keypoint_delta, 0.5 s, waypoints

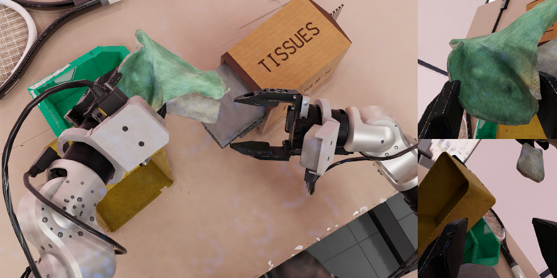R 41 628 182, -100 -7 3, 7 -63 77, 59. L -73 527 190, 38 40 84, 65 53 -54, 52. Camera 840, 0 97 25, 100 0 0

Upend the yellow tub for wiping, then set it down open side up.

R483501492522579505485540471 L480496492504448518550508474
